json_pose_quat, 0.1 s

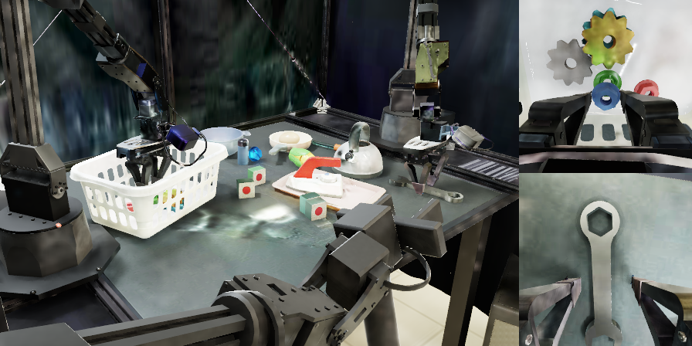R -195 -283 15, -15 -1 -99, -12 99 1, 51. L 137 221 36, -6 5 -100, -38 92 7, 30. Camera -720 629 448, 71 -59 -38, -63 -77 0
{"right": {"position": [-0.195, -0.283, 0.015], "rotation": [0.075, 0.062, -0.995, -0.002], "gripper": 0.051}, "left": {"position": [0.137, 0.221, 0.036], "rotation": [0.022, 0.195, -0.980, -0.031], "gripper": 0.030}}

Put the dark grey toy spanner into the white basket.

{"right": {"position": [-0.192, -0.286, 0.006], "rotation": [0.068, 0.059, -0.996, 0.013], "gripper": 0.052}, "left": {"gripper": 0.000}}
